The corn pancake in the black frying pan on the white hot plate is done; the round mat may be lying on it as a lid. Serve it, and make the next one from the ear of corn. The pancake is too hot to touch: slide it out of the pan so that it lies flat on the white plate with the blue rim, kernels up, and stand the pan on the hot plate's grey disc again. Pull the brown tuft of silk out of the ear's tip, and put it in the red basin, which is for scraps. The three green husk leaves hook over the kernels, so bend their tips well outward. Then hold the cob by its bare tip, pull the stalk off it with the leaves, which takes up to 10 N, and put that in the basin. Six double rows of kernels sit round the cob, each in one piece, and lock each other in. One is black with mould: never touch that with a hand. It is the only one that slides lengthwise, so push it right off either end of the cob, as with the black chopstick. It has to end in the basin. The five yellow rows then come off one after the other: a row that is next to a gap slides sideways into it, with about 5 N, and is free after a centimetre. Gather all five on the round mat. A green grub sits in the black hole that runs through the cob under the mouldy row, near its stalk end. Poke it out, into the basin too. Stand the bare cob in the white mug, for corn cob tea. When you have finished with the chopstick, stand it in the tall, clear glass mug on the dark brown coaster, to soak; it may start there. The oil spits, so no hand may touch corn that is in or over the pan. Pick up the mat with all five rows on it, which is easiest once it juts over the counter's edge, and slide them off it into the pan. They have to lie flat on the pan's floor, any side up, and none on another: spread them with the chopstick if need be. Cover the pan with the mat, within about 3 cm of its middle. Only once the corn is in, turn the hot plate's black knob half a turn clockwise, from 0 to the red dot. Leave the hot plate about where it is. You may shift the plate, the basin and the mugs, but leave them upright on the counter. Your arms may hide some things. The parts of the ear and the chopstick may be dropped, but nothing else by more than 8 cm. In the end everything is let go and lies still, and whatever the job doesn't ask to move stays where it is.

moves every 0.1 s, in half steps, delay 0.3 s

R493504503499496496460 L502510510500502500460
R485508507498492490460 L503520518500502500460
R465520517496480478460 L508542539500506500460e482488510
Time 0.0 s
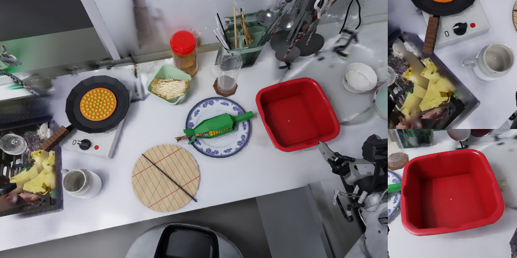C571 R593652298489528595599504510121e567676180 L391645282544556570585500447121e387649175

R450526526492470469460 L513562559500510500461e471486520
R435534533490464461463 L518588570496514499472
R428538536492460457477 L520594580497514496486
R422540538490456457492 L520588584497514496500
R426538539489458455500e575464542 L522582579498514498500e485514572
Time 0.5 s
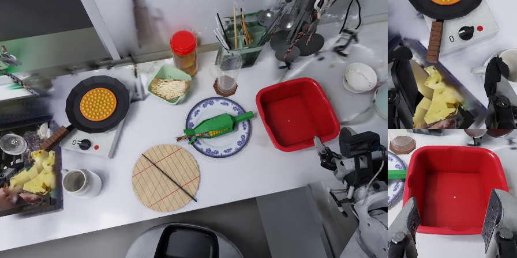C571 R585656302479534592596487526056e572674182 L392655291546557568582502443058e384648179

R426538539491458453500e581456550 L517566566500512498500e483504558
R426540537489456453500 L514558550500508498500
R426540537489456455500 L506538533500504498500
R428536540491458455500e539454584 L507522523500504498500e481486518
R436536537492460457500e534448583 L502510512e472472503
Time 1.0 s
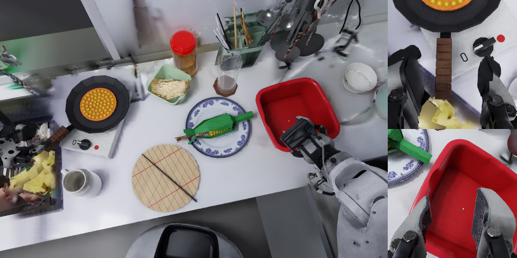C571 R565667311464554577567458561041e587667192 L396675310553557562576501434050e381652195

R445536533491460455500 L500510500
R453538530492462459500 L499508496
R454540527492462461500 L500504498e480476494
R478544521492466461500e540402572 Le474468493
R491540518493470463500 L499508496
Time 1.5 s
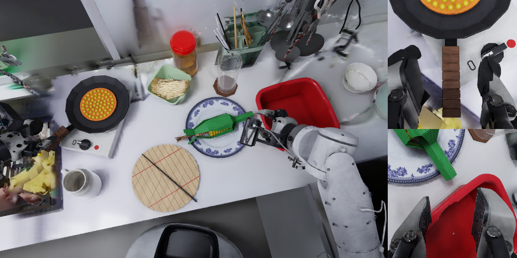C571 R548678319464574557521447582041e594656211 L397679314555557561574500433050e378650198

R501536516495474466500 L501506496
R496534513494476471500
R496524509496482478500e498444541 Le477470496
R500512508499488486500 Le473464495
R503504506501494494500 L499508496
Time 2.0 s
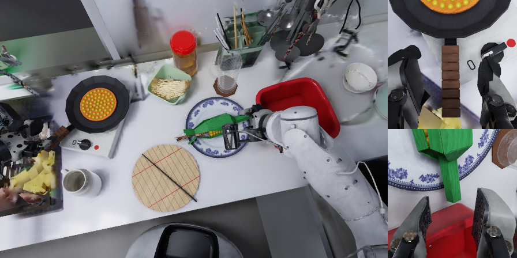C571 R542689323474587543481452586041e599638227 L397679314555557561574500433050e374647197

L501506496
hold
hold
hold
hold
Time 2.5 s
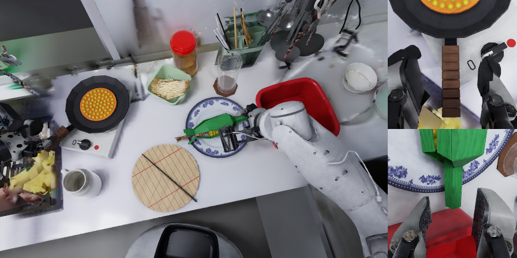C571 R542691324478589540471455584041e599632232 L397679314555557561574500433050e372643197

R501510506500500498493 L503514506500500500494
R502520510500502498493 L508530509500500500494
R501534516500502500495 L513548514
R502544522e488482521 L516560517e496498519
R499546518e487476525 L515548513e487486519
R501536518 L507538505
R497526515 L502522502
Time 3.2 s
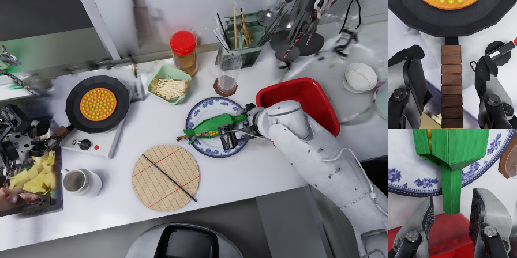C571 R542696327479589541471455584034e597632234 L398686316555557561574501433045e373645198

R496520509 L500506502
R497512505e494486511 Le487482505
R498506500e500484508 Le487482505
L502506498
L502504498
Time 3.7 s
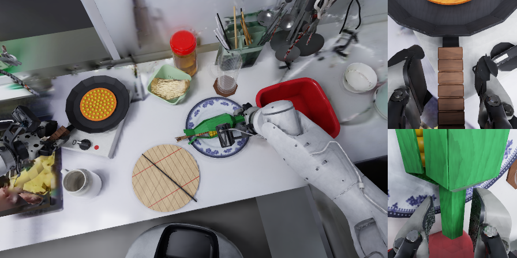C571 R541703330479589540471455585034e594630238 L400691317555557561574500433045e371643201

hold
hold
hold
R500500500500500500466 L500500500500500500460
R500500500500500500466 L500500500500500500460
R500500498498500500477 L500500500500500500468
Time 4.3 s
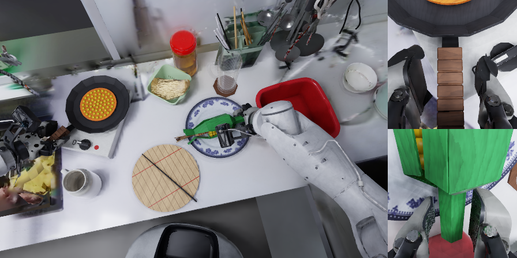C571 R541704330479589540471455585034e594628238 L400692317555557561574500433045e370641201

R500500500498500500477 L500500500500500500477
R500500502500500500477 L500500500500500500477
L500500500500500500477
hold
hold
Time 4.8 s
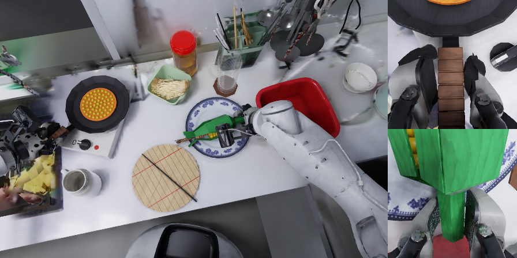C571 R541704330479589540471456585024e594628239 L400692317555557561574500433024e370641201

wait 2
R498486500 L500488500
R498474500 L500474500
R494442499 L500454502
R496420501e515450503 L501442504e478460500
R493402503e515438505 L501452504e478460500
R497396505 L500468500
R496410501 L502486498
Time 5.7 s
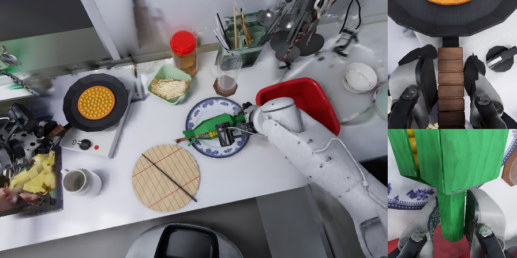C571 R540697329479590539471456585024e595625239 L400686317555557561574499433024e368639200

R494424501 L502492500
R498450500e505452503 L502496500
R498464502e503450504 L500496502e493484503
R504482501 L500496502e493484503
R500492502
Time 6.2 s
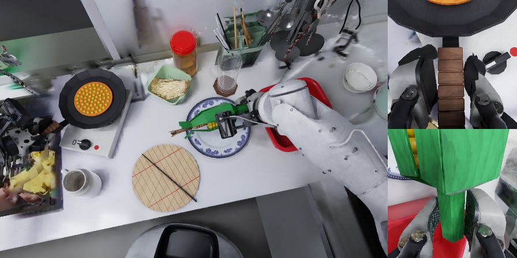C571 R539677329479589540472456585024e597615239 L400681317555558560574500433024e366633200

hold
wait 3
R510496500505502503490 L514498499
R524496499509502504490 L528498499
R559494499520502510490 L564502492500500502490
R581492499527504515490e566502422 L589504489501498504490
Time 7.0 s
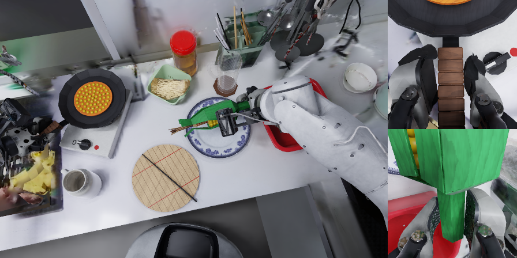C571 R539674330479589541472455584024e599609238 L400680317555557561574500433024e365632200

R615494494534508518490e575508394 L621502485503500504490
R629490491543506520490 L633498484503500504490
R642494489543508522490 L641498483503500504490
R640498487541508523490 L642496485503500506490
R640498489543508522490 L641496483503502504490
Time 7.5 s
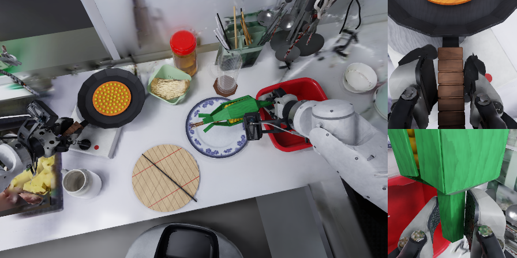C571 R557670331470572562481431570024e611611223 L419681316551558563576503436024e366635201

R645500490543510522490 L644494484505502503490
R635502490536510519490 L642496485505500503490e559576552
R622504491532508518490 L644492484505500503490e576584555
R597502494527506515490e495532497 L628494485506502509490
R581504497521506512490e493534505 L611498483509502517490
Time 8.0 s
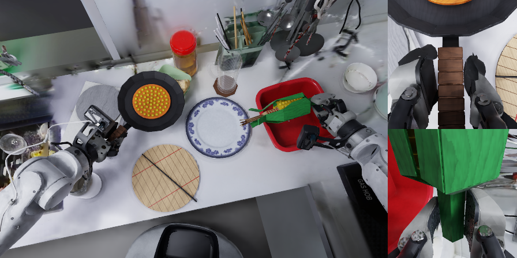C571 R590665330462533586501407536024e619616202 L451682313545560566578510438024e372644211

R549504499514504509490 L584504482516502528490
R534506497509504504490 L571508478517504535490
R514502499 L555504479517504537490
R506500501 L551498480517502537490
L546490483515502536490
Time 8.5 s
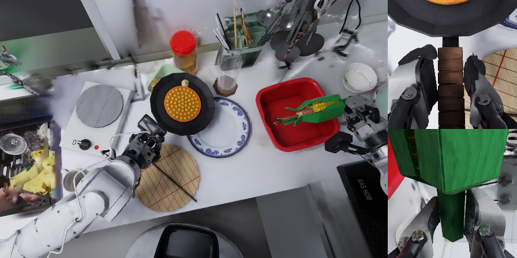C571 R610665329463510592513402515024e618622201 L475683309533561572575530441024e389659223

L545484481515504534490
L540476486517502533490e578530505
L540476484517502533490e592540472
L537478481512500532490
L535482479510498533490
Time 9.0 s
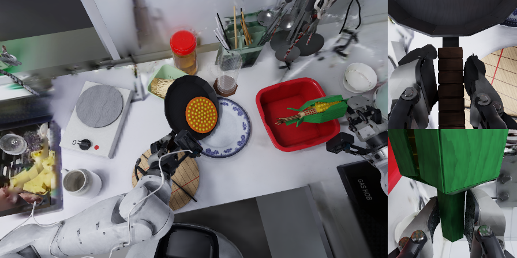C571 R611665329463508593513402514024e618622202 L485681306513557581559562447024e405664231

L522488488508498521490
L513498491505500513490
L496496501504500509490e524508465
L492498502e520508455
L473500507
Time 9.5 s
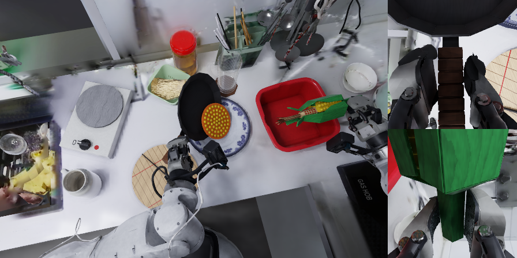C571 R611665329463508593514402514024e618622202 L492675303500548588540580456024e424672221

L464494513
L455492519e492502467
L453492521e498502456
L450498518
L451494520
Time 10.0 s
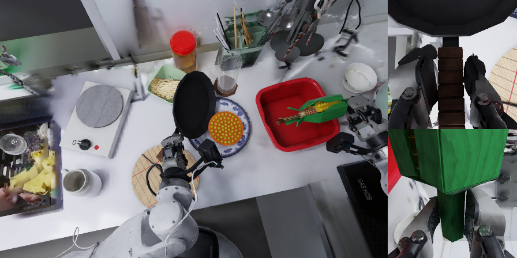C571 R611665329463508593514402514024e618622202 L487674305499547588537582456024e424673215

L451484520497498493490e499500474
L453476521493498487490e514502467
L449462520488496472490
L443448523485496464490
L425450523486496462490
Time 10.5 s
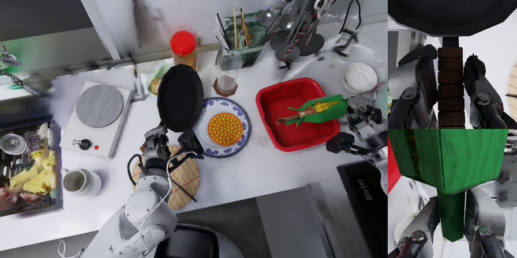C571 R611665329463508593514402514024e618622202 L476672310501549587539580454024e422673208

L411466523487496464490e534500487
L392494519486496470490e511500486
L385514516486496470490
L380524513487496474490
L382528513487498476490e423492501
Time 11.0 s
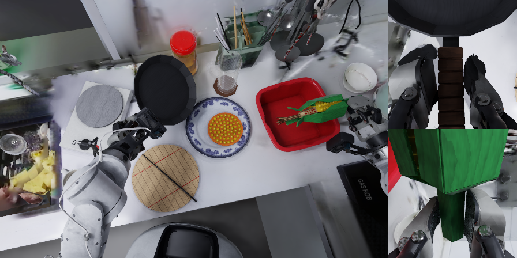C571 R611665329463508593514402514024e618622202 L462665314519559579560556443024e426673205

L380530513485498476490e395486504
L374534512484498479490
L370534513485498476490
L366536514484498472490e393460503
L374534514483498475490e386450502
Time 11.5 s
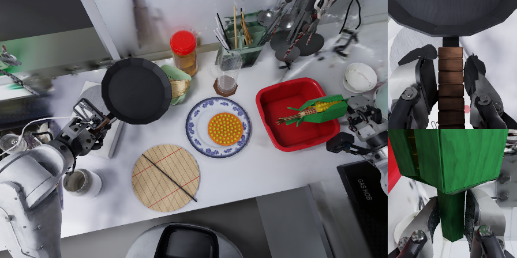C571 R611665329463508593514402514024e618622202 L436670317537560571570531436024e413671205

L383538508482500479490
L416536506488500482490
L432536507491498487490e449466502
L462538505495500493490e458470496
L475550499494500499490
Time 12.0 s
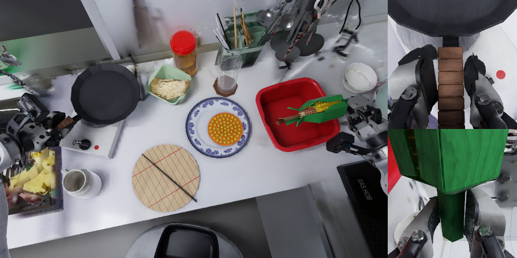C571 R611665329463508593514402514024e618622202 L409677319552558562573506432024e392663206

L493554495
L500548498e495494493
L504538499e482486491
L499536494
L499522496
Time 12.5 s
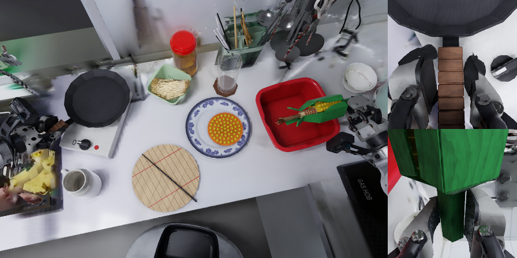C571 R611665329463508593514402514024e618622202 L401687321555557561574501433024e387659206

L502510498e494494499
L502506500e494494499
L500506498
L500504498
L500504498
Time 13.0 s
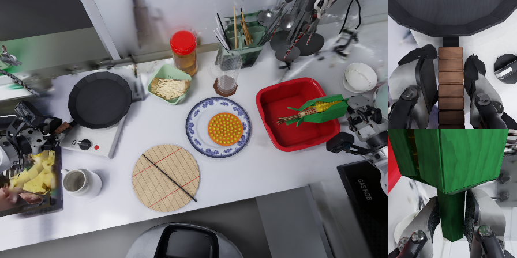C571 R611665329463508593514402514024e618622202 L401691321555557561574500433024e384658205

L500504498
L500504498
L500504498
L500504498
L500504498
L500504498
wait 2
L500504498500500500532
L500504500500500500532
L500500500500500498527
L500496502502500498508
L501494504
L501494504
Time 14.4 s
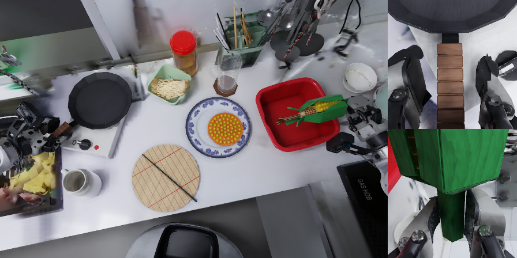C571 R611665329463508593514402514024e618622202 L401692320555558560574500433050e384657205

L501494504
L501494504
L500482502
L498470500
L495446497e453454489
L495430495e440440485
L509442486493502505500
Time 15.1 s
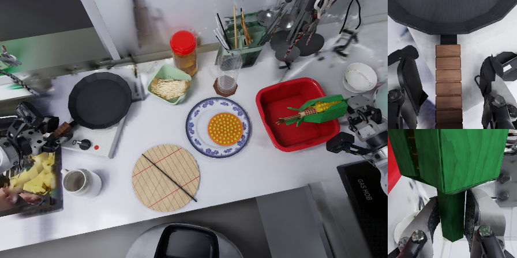C571 R611665329463508593514402514024e618622202 L401691320555558560574499433054e383656205

L519458482487500507500
L542476477481498508500
L560492472475496509500
L586504461468498512500
L599508456460498514500
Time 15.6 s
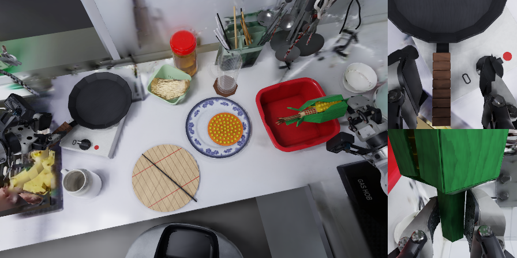C571 R611665329463508593514402514024e618622202 L403679317553563557575496434054e373646203

L608506457460498514500
L602504460462498514500
L594504461465498511500e485452591
L585502467469498510500e497460592
L574504469470498514500
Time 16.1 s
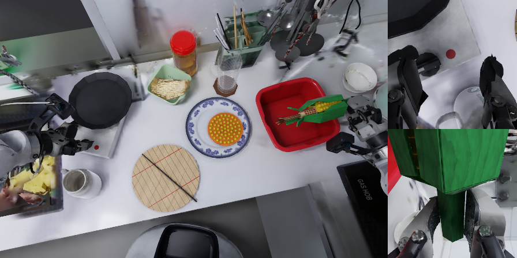C571 R611665329463508593514402514024e618622202 L424682307541584534581484443054e369639213

L578502471471500510500
L581508478475498507500
L579518478477496507500e538496578
L573534480483500505500e535496563
L564548485489500504500
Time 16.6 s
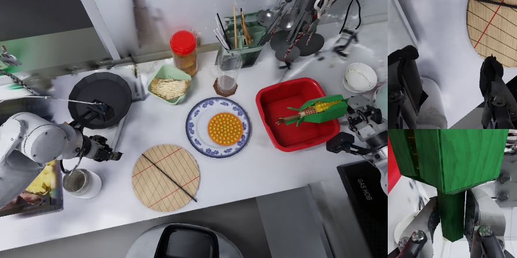C571 R611665329463508593514402514024e618622202 L443685297531595509585476453054e372637233

L555554489494500501500
L546552493
L528536497e507492517
L519524494e497480517
L501508504
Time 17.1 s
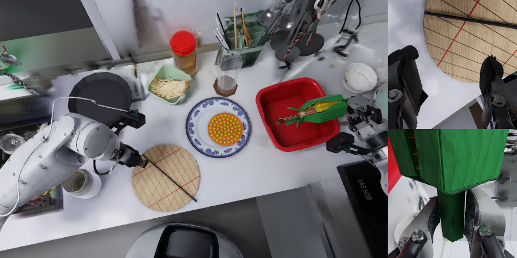C571 R611665329463508593514402514024e618622202 L459695293527596498586474457054e381640245

hold
L501498504
L501498504
L501498504
L501498504
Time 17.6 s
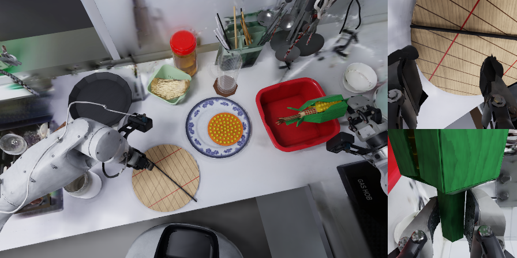C571 R611665329463508593514402514024e618622202 L462700292527596497586474457054e382639247

L503498504
L503498504
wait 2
L500510500500500500526
L500522500500498500526
L497534496500498500516
L497538496e494492501
L499532496e495488507
L494522501
L504512497
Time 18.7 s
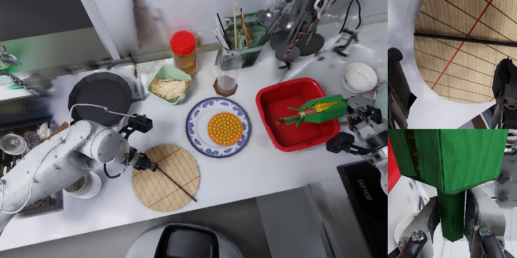C571 R611665329463508593514402514024e618622202 L462704292528596498587474457079e382640246

L509508494
L526504487
L537502479e513500516
L544502473e516500517
L500500500500500500500
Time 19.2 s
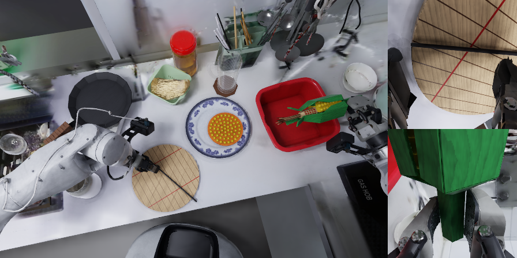C571 R611665329463508593514402514024e618622202 L463708292527596499587475458080e382639247

L500500500500500500500
L487504505
L492502502
L494500503
hold
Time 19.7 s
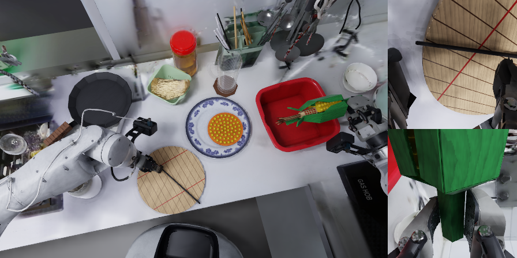C571 R611665329463508593514402514024e618622202 L465708291527596500588475459080e384639248

hold
L504500501501506504500
L512500500503510507500
L522498496503510506500
L523498492500506502500
L520500490e508488519
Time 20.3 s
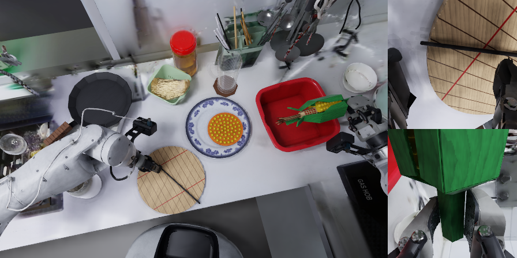C571 R611665329463508593514402514024e618622202 L465708292525597500588477457080e384639249

L520500488e506486519
L522500488
L533498481
L540498476
L540498476
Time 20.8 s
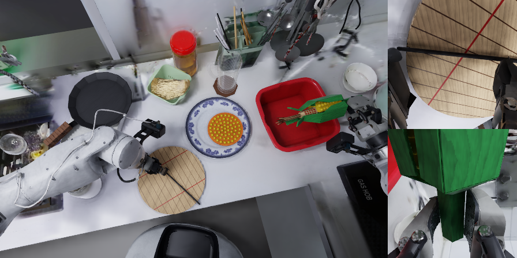C571 R611665329463508593514402514024e618622202 L469709290523597500587479455080e387638253

L538498476
L538498476e522498520
L539498478e522496520
L537498481
L537498479
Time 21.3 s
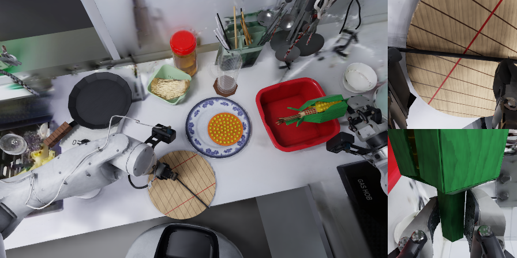C571 R611665329463508593514402514024e618622202 L478709286523597500587479455080e392641255

L535498479
L526494485
L515490491
L502464500
L496440503
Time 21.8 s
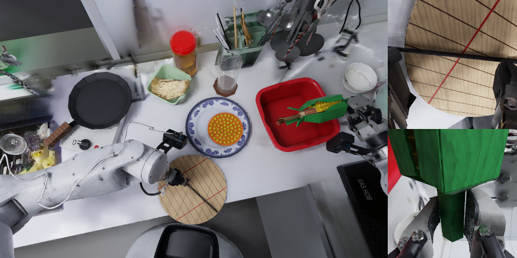C571 R611665329463508593514402514024e618622202 L486708281523597500587479455080e396641258

L505426517500496490500e482466512
L516426528498490480500e480474504
L531414543498480468500
L544404550496476458500
L555400551493472452500
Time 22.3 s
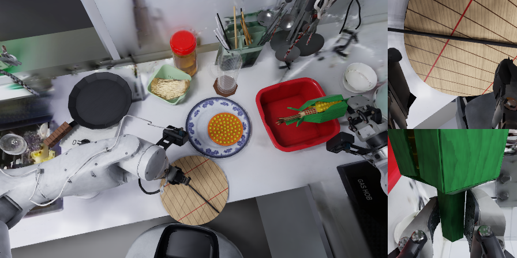C571 R611665329463508593514402514024e618622202 L487697282528596498586474457080e395638260

L559402552490470451500
L572414547490472451500
L581426541492472451500
L596440532490474451500
L603448529490474451500
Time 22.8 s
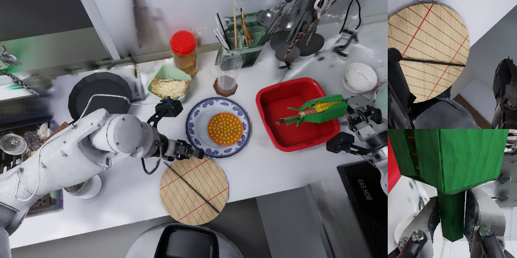C571 R611665329463508593514402514024e618622202 L501673294562579504577440478080e395642256

L612458523490476451500
L618466518490476451500
L611476515489480455500
L602480511490482461500
L580486511492484469500e585528455
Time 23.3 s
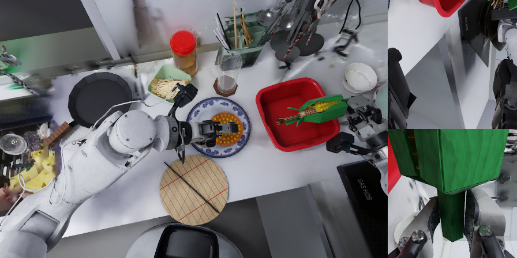C571 R611665329463508593514402514024e618622202 L527659303587546518547412497080e413658248

L564488506493488475500e572520462
L542494506495492483500
L527496503498496490500
L511498504
L504498501
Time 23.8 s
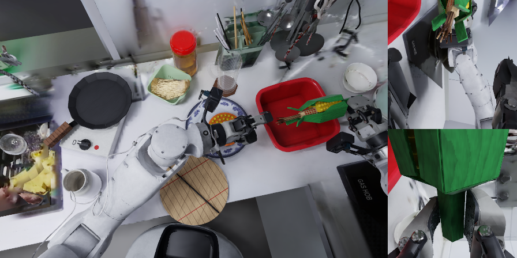C571 R611665329463508593514402514024e618622202 L548654306594520529519402508080e433667238

hold
hold
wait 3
L511504502500500498460
L520508506500500498460
L532514508501500496470
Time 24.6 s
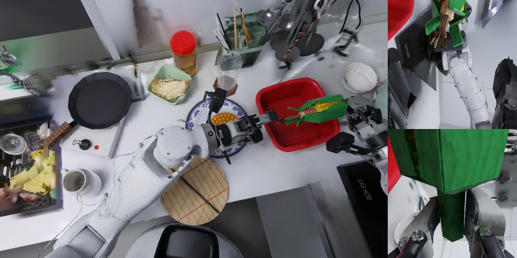C571 R611665329463508593514402514024e618622202 L550654307594518530516402508080e436667237

L541516510501500494489
L545522510501502496500
L545520510501502496500
L534516508
L523512504
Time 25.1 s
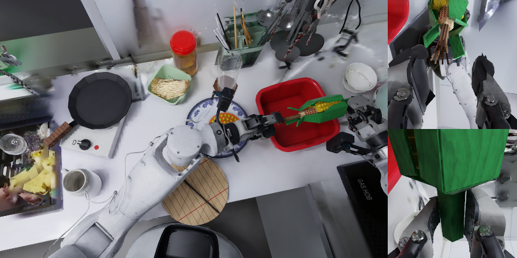C571 R611665329463508593514402514024e618622202 L557656309594514530512401507039e441666237

L511506502
L506502499
hold
hold
hold
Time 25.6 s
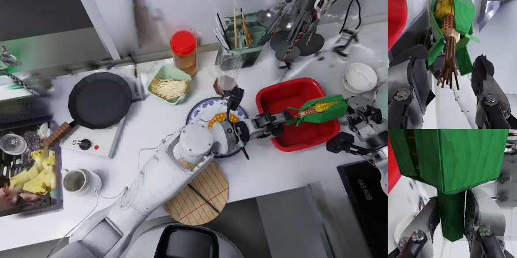C571 R611665329463508593514402514024e618622202 L563659311595512530510401507039e445664239

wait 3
L500500500500500498462
L500500500500500498462
L500502498500500500475
L498502498500500500485
L498502500500500500485
L498502500500500500485
